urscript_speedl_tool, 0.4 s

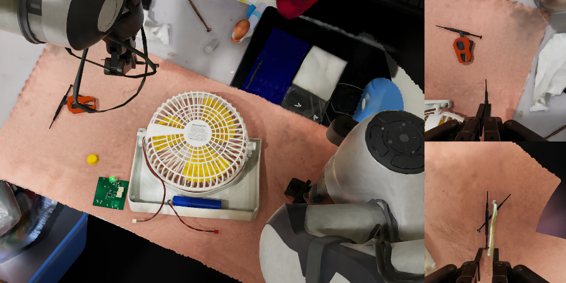R 193 831 178, 1 100 -1, 87 -1 -50, 16. L -97 776 413, 5 100 -1, 10 0 99, 4. Camera 867, 4 94 34, 100 -4 0

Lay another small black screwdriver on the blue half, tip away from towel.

speedl(in_tool([-0.002, 0.000, -0.002, 0.00, 0.01, -0.01]), a=5) # right
rq_move(208) # right
speedl(in_tool([-0.082, 0.050, 0.004, 0.02, -0.01, 0.71]), a=5) # left
rq_move(255) # left
